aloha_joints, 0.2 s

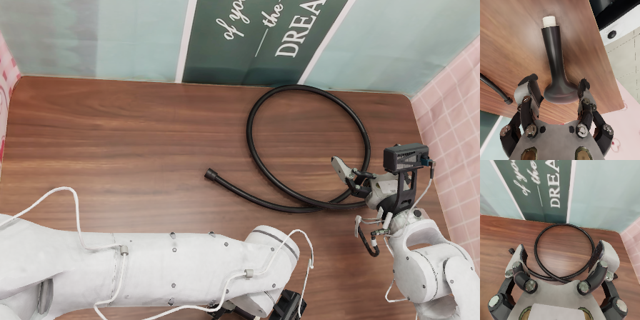R joints -102 -58 84 -123 -65 12 21, 457 -245 215, 96 14 -25, 15 -99 1, 120. L joints 22 -72 8 -105 41 -36 -77, 239 12 68, -1 -1 -100, -79 62 0, 71. Camera 159 192 871, 38 -27 -89, -11 -96 25
[0.390, -1.260, 0.141, -1.836, 0.721, -0.634, -1.348, 0.59, -1.784, -1.005, 1.470, -2.148, -1.142, 0.217, 0.363, 1.00]

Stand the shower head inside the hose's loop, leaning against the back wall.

[0.397, -1.281, 0.191, -1.772, 0.772, -0.632, -1.270, 0.58, -1.784, -1.005, 1.470, -2.148, -1.142, 0.217, 0.363, 1.00]
